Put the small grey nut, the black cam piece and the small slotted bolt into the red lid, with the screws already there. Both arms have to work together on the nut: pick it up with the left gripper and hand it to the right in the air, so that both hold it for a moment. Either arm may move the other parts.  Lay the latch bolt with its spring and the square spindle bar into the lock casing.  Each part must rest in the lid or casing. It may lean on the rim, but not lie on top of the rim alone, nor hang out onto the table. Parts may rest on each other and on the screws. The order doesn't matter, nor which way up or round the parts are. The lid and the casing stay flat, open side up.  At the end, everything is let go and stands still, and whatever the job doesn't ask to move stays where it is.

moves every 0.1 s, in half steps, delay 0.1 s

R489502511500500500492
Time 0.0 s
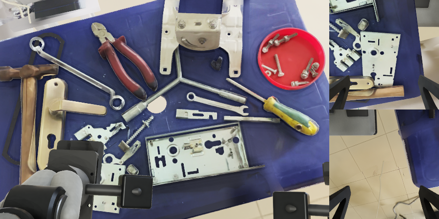C574 R557642247501600496506504600089e607553194 L463641256499600502496502400089e407553204

R481508517500500500492
R462510534500500500485
R454512546500502498490
R448512549502500500495e467528564
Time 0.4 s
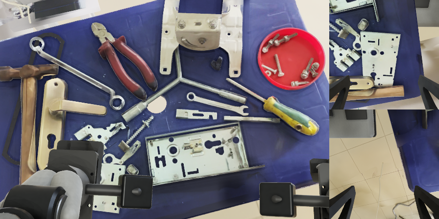C574 R552644251501600496506504600074e605557199 L463641256499600502496502400089e407553204

R446512549502498500491e463524562
R446510547500500500491
R440512545500500502495
R463508528
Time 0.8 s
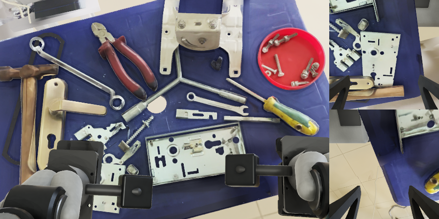C574 R541646261501600497506503600062e599563211 L463641256499600502496502400089e407553204

R466508530500502500490
R460512540500502498490
R443512553502500500495
R462506532
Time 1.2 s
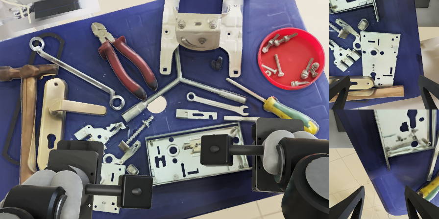C574 R533648268500600497506503600052e592567219 L463641256499600502496502400089e407553204

R466506534502500500491
R460512542502502498491
R445510553502502498494
R460506532
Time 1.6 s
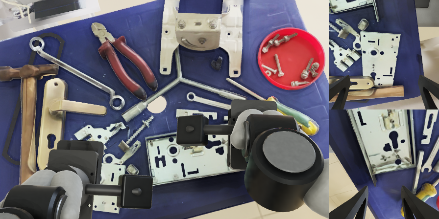C574 R526649274500600498506502600043e585570224 L463641256499600502496502400089e407553204

R464506534502500500495
R458508546502500500495
R445510553
R458506530
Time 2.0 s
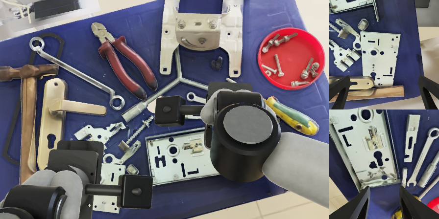C574 R517651283500600498507502600038e575573231 L463641256499600502496502400089e407553204

R462506530
R464510536502500500500
R458508538
R461508526
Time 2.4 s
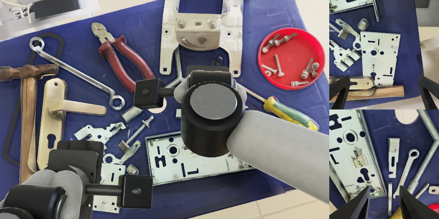C574 R509652290500600500506500600038e566575234 L463641256499600502496502400089e407553204

R477518517
R487522513
R490524509
R490520509
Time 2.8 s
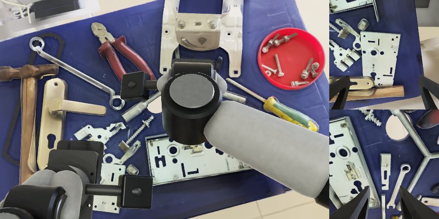C574 R504654293500600500506500600038e560577236 L463641256499600502496502400089e407553204

R492516508
R496510506
R500510504
R502512506
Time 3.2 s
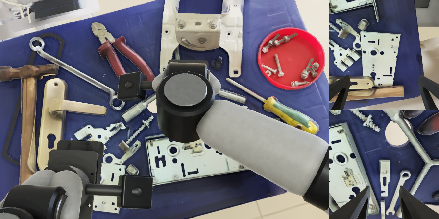C574 R503656294499600499506501600038e558578236 L463641256499600502496502400089e407553204

R504516506
R502516506
R502512506
R500508504
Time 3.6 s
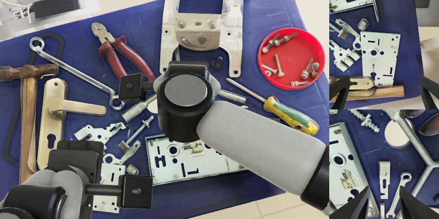C574 R503658294499600499506501600038e557579236 L463641256499600502496502400089e407553204

R502504506
R502504506
R502504506
R502504506
R502502502
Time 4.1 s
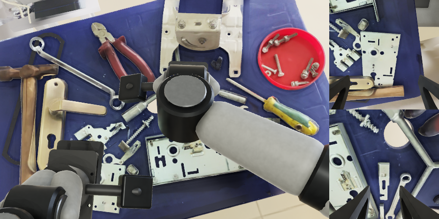C574 R503659294499600499506501600038e557580236 L463641256499600502496502400089e407553204

hold
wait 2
R500508498
R500514496502498500500
R498526494500498500494
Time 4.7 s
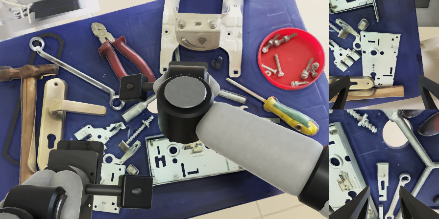C574 R503660295500600500506500600038e557580236 L463641256499600502496502400089e407553204

R498534494500498500494
R500534496
R500528496
R500518498
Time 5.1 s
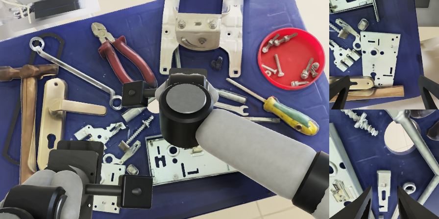C574 R503665294499600500505500600032e556583235 L463641256499600502496502400089e407553204

R498512498
R498508500
R498506500
hold
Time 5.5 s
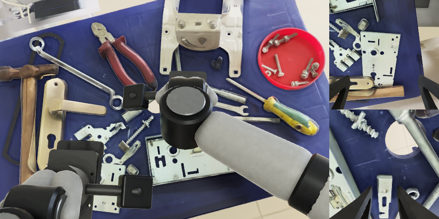C574 R503668294500600500505500600032e555585235 L463641256499600502496502400089e407553204

hold
R500500500500500500468
R500500500500500498468
R500500500500500500482
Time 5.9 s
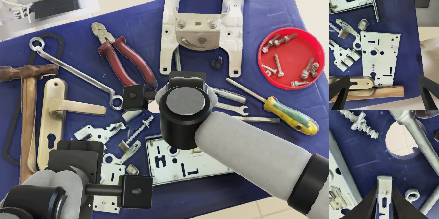C574 R503668294500600500505500600017e555585235 L463641256499600502496502400089e407553204

R500500498500500500484
R502500498500500500484
R502500498500500500484
R502490498
R500478500
R500460498
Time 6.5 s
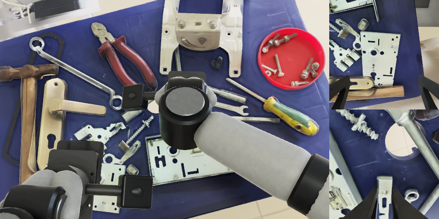C574 R502668294499600501505499600017e555585235 L463641256499600502496502400089e407553204

R500444498
R500452494
R501466490
R501486486494500500490
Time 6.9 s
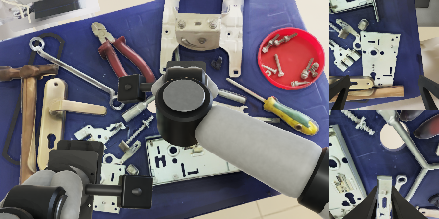C574 R502659295500600503504497600017e557580236 L463641256499600502496502400089e407553204

R499496488494500500490
R499502488494500500490
R497502488494500500490
R497500488
R497500490
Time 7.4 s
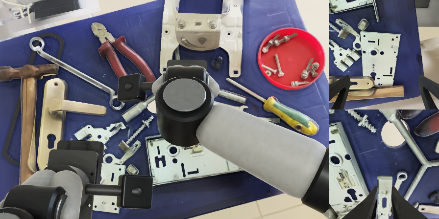C574 R503657295500600502504498600017e558579236 L463641256499600502496502400089e407553204

R498500494
R498500496
hold
hold
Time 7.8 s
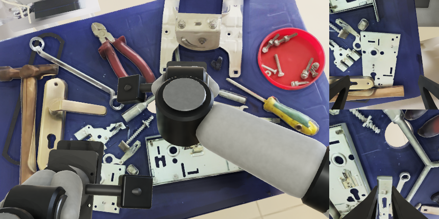C574 R502657294500600501504499600017e558579236 L463641256499600502496502400089e407553205

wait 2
L504502506500494500489
L507504512500490500489
L515512525500480498483
L520518537500470498489
